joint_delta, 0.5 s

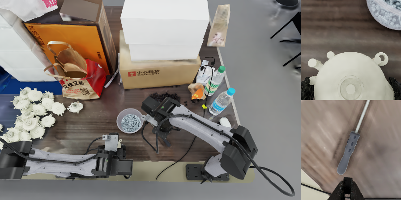R joints 52 92 72 -72 0 -8, 168 -97 108, -3 -3 -100, 85 -52 -1, 8. L joints -89 76 38 -56 -36 -92, 104 138 59, 59 6 -80, 4 -100 -5, 74. Camera -44 -37 858, 45 0 -89, 1 -100 0

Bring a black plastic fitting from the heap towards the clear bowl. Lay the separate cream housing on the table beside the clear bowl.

R533475467524504472492 L481561478592475473460
